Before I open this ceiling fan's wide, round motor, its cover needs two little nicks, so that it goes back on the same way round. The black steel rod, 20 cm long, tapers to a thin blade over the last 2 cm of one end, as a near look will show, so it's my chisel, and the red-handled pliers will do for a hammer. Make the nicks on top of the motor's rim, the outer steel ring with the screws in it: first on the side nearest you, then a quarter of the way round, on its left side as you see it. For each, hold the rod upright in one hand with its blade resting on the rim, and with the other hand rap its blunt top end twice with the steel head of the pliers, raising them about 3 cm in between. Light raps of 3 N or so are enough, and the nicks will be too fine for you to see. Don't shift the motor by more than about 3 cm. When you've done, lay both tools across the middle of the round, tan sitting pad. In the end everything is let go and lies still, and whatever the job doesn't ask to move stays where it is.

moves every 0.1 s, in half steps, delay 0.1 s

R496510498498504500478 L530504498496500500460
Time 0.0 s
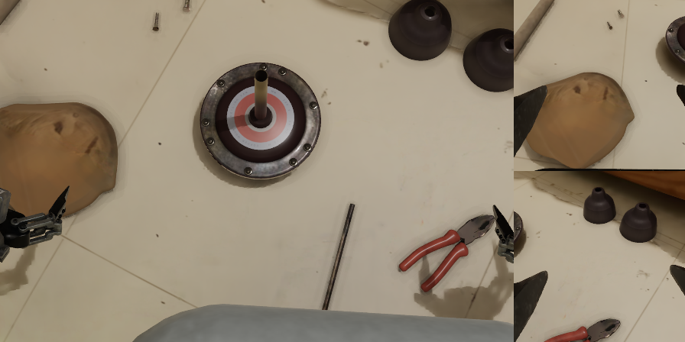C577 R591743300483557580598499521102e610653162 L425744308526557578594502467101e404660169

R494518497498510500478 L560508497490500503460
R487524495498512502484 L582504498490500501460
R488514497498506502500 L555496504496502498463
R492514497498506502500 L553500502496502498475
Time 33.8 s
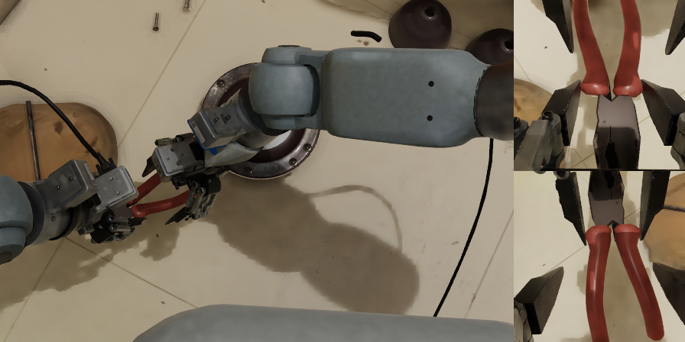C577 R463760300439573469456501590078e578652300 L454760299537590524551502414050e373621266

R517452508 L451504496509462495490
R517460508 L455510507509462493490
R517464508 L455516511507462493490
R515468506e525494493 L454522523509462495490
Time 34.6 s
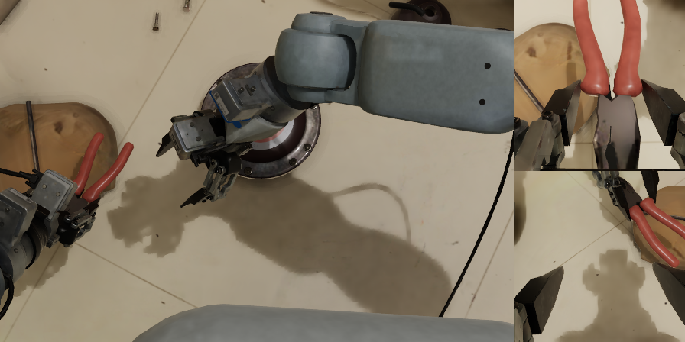C577 R469745304438572469456501590078e589646299 L436765306523581553589505454050e370628258

R513476507 L462538533510464497490
R515478506 L462542535510464497490
R515478506 L466544540511464495490
R515478506 L464550540511464495490
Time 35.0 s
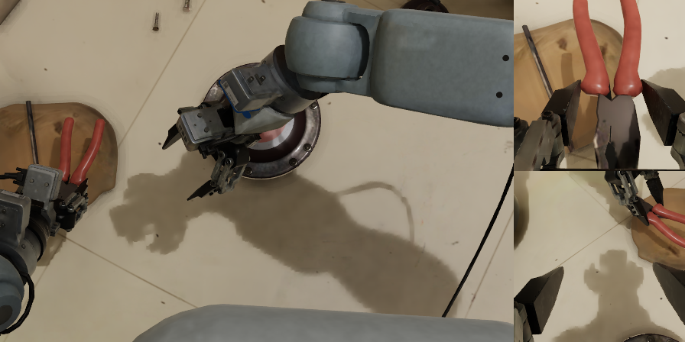C577 R472741305438572469456500590078e592644299 L429773313511576564598503480050e374637264

R513480507 L466552538509466495490e522568499
R511486505 L477536527506478497490e510550483
R508490503 L480534518504484500490
R508490503e511504493 L486536516504488500490
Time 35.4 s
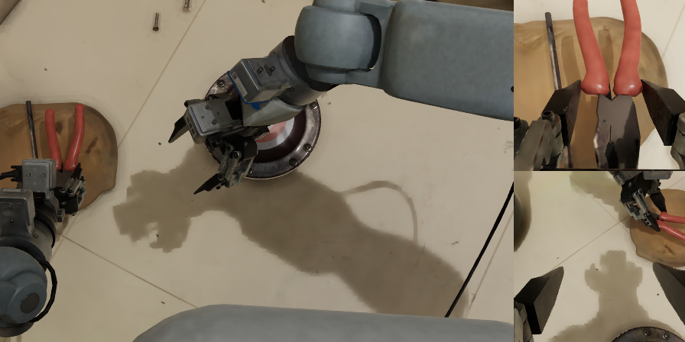C577 R474738306438572469456500590078e595641298 L423781319500573569600501499050e379648266

R508492503e511504493 L488536516504490500490
R506494503 L487528512504490500490e505536477
R506496499 L489522509504492500490e500532470
R506496501 L489520505502492500490
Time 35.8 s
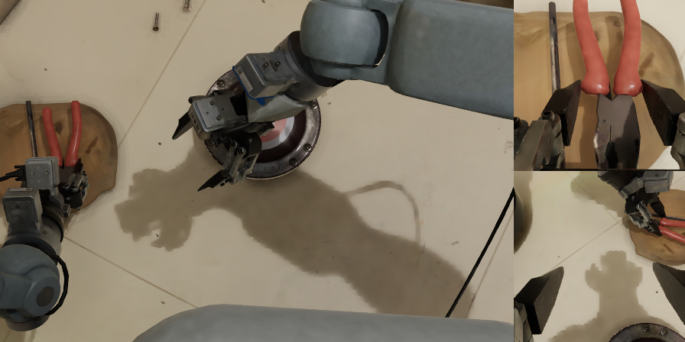C577 R475736307438572469456501590078e596641297 L422787322496571570600500506050e381654265

R506496501 L491516505
R504496502 L497510506502496500490
L495512505e499518476
L496514502e496520470
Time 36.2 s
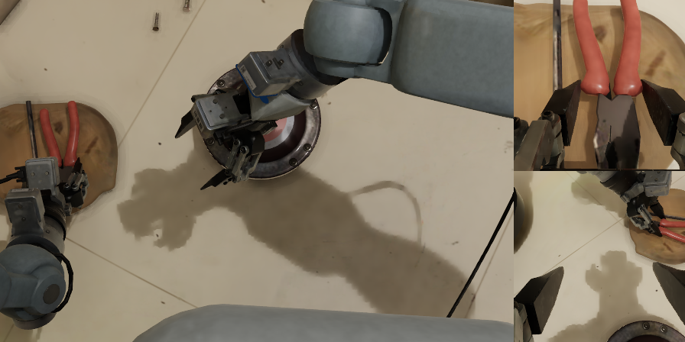C577 R476736307438572469456501590078e597641297 L421791323494571570600500509050e382658263

L494512499
L492508499
hold
hold
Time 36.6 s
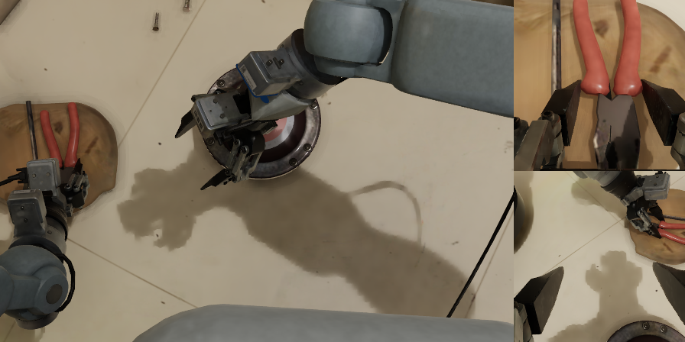C577 R476736307438572469456501590078e597641297 L421793323493571570600500510050e382660260

hold
hold
L500500500500500500514
L500498500500500500509
L500498500500500500508
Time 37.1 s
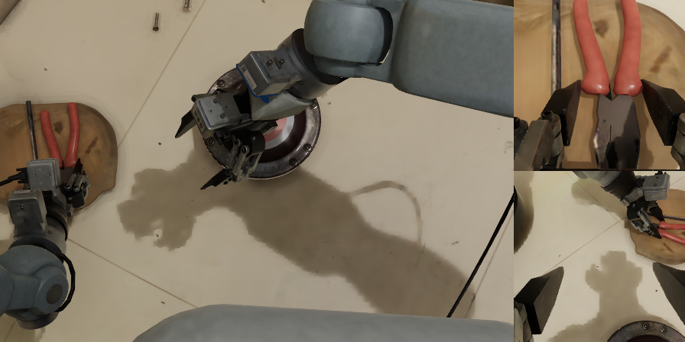C577 R476736307438572469456500590078e597641297 L421793323493570571600500510053e382660260

L500498498e494502481
L499458494e474476469
L496422486
L503406477
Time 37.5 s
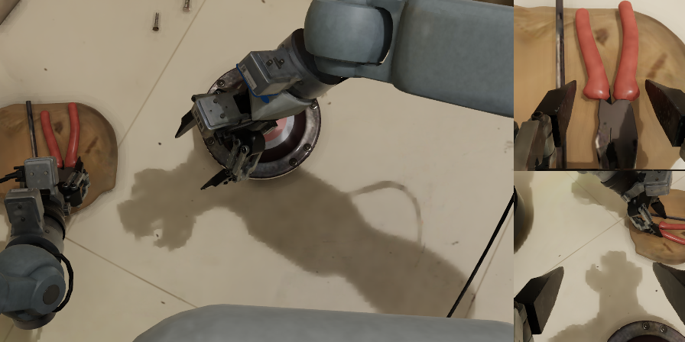C577 R476736307438572469456500590078e597641297 L419785322492570571599501510058e378656255

L515406472
L515410458e464442454
L514414448e466444450
L510452463
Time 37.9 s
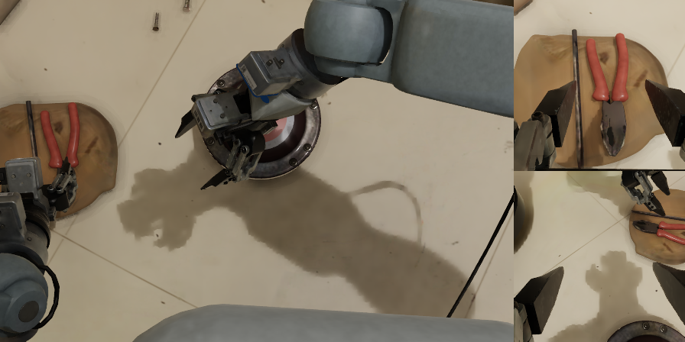C577 R476736307438572469456500590078e597641297 L420767316492570571599500510058e372645250

L510486483
L504500496
hold
hold
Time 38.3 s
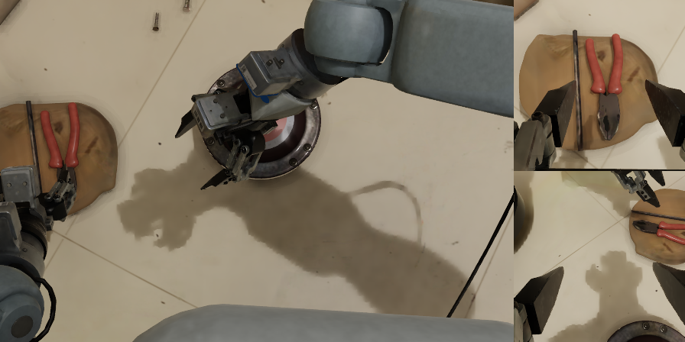C577 R476736307438572469456500590078e597641297 L422765314493570571599499510058e370642247

hold
hold
hold
hold
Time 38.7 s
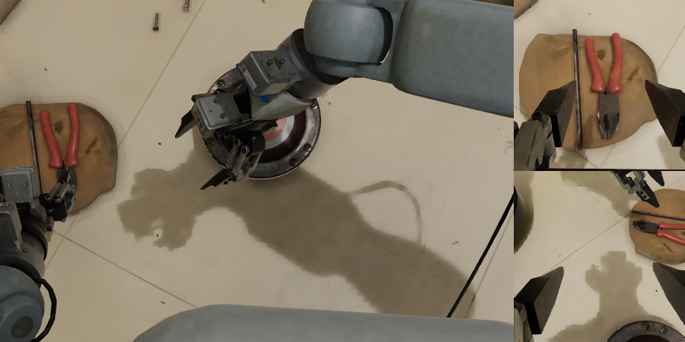C577 R476736307438572469456500590078e597641297 L422765314493570571600500510058e370642247

hold
hold
hold
hold
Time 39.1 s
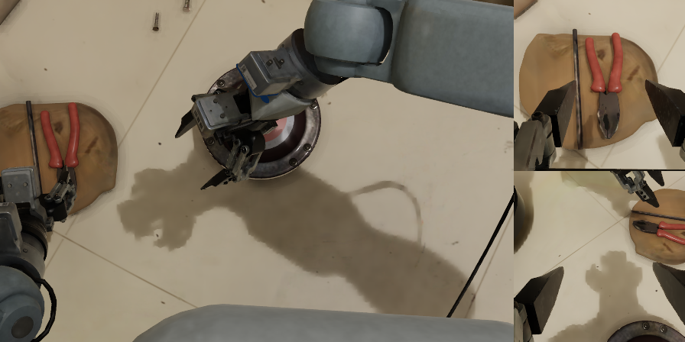C577 R476736307438572469456500590078e597641297 L422765313493571571600500510058e370642247

hold
hold
hold
hold
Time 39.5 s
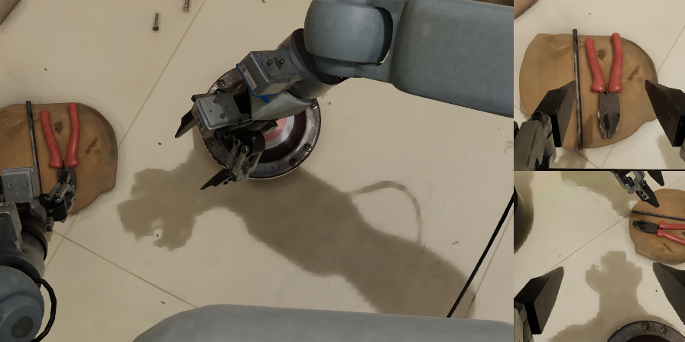C577 R476736307438572469456500590078e597641297 L422765313493571571600500510058e370642247

done
